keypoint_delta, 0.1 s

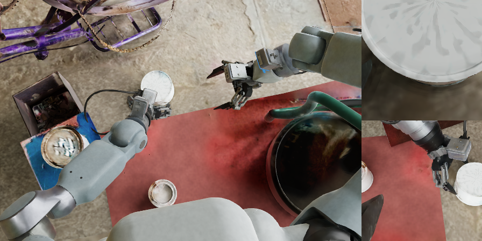R 83 1132 333, -70 70 -14, -19 0 98, 87. L -89 1423 401, 18 78 59, 96 0 -29, 101. Camera 1448, 0 97 22, 100 0 0

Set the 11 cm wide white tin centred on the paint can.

R500500500499500504501500495 L503500503504499499496499503
